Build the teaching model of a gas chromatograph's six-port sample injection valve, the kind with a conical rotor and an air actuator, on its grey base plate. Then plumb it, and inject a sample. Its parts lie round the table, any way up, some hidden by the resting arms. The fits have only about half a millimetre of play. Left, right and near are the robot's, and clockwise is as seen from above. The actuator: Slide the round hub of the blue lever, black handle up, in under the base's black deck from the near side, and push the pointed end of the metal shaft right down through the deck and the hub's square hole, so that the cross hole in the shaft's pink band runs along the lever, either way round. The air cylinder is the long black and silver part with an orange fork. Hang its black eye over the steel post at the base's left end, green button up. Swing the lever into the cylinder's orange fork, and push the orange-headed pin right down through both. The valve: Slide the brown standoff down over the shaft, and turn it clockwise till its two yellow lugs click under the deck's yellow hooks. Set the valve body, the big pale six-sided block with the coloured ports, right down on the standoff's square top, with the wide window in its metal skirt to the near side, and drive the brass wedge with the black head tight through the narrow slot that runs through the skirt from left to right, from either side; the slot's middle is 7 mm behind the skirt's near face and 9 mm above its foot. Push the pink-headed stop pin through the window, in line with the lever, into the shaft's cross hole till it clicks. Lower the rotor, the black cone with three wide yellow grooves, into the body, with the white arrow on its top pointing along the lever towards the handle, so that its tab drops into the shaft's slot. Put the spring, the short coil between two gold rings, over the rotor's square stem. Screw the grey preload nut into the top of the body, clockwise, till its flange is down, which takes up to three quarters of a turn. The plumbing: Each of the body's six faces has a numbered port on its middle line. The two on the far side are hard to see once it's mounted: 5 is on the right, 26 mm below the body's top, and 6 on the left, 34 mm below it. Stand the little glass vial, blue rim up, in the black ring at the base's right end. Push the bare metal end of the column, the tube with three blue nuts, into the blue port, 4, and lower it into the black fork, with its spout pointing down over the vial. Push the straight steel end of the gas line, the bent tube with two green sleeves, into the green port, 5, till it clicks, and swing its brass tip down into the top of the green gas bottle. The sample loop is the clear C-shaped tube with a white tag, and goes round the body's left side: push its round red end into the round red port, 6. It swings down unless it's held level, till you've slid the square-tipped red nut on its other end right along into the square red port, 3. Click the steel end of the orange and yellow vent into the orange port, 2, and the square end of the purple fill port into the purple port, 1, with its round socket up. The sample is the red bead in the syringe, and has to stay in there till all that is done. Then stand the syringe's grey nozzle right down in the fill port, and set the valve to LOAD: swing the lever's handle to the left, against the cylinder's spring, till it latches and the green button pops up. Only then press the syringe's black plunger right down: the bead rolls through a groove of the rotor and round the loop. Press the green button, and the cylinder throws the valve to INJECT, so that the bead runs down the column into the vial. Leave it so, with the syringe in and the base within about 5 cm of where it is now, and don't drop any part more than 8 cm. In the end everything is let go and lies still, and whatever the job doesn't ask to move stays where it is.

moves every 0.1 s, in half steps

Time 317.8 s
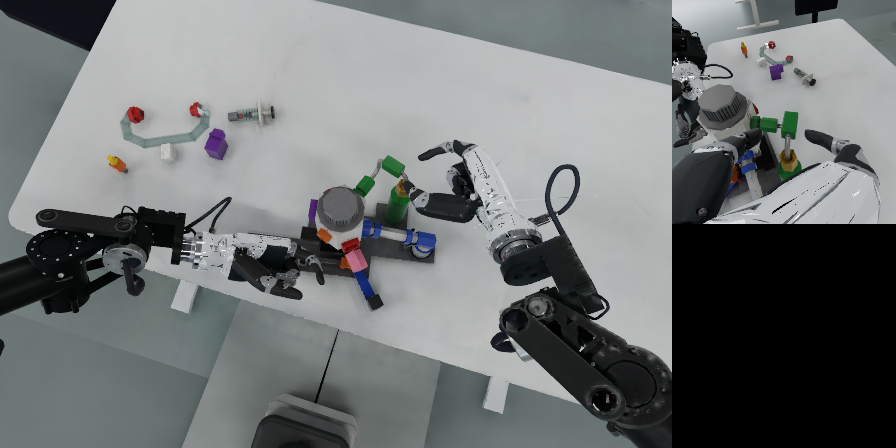C574 R521637308422548540550509586037e570575218 L486656275579464450560564548040e385616261

R497488503
R497490503
R497490503
R497490505
R499492503
R499494503
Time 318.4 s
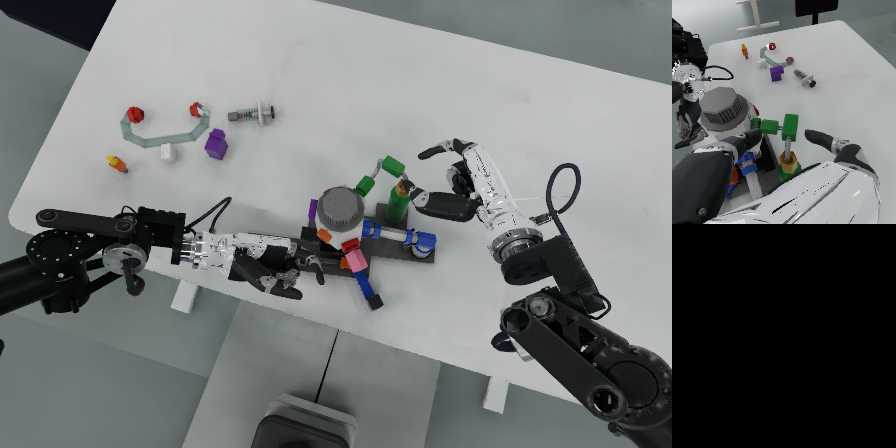C574 R521636308422548540549509587037e570575218 L486656275579464450560564548040e385616261

R499496503
hold
hold
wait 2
L486494515507498508500
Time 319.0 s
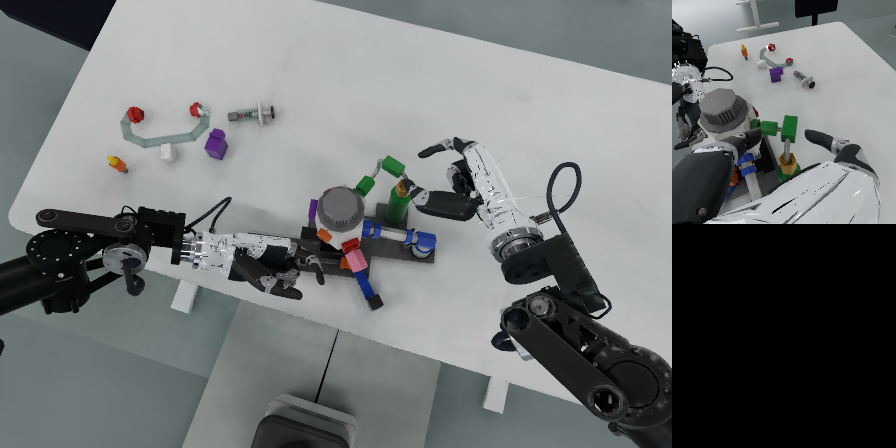C574 R521635309422548540549508587037e570575218 L485656275579465450559565548040e384615261

L470488529513498515500
L444476554524494522500
L430470568531492530500
L409474583538492538500
